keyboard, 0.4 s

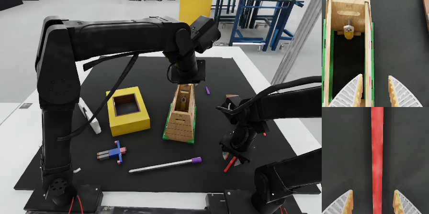R 247 536 344, 0 100 2, 73 2 -69, 32. L 105 327 513, 27 81 51, 96 -20 -19, 22. Camera 563, 0 65 76, 100 0 0

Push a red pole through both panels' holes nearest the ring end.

R> d1 f8 s4 k1 x1
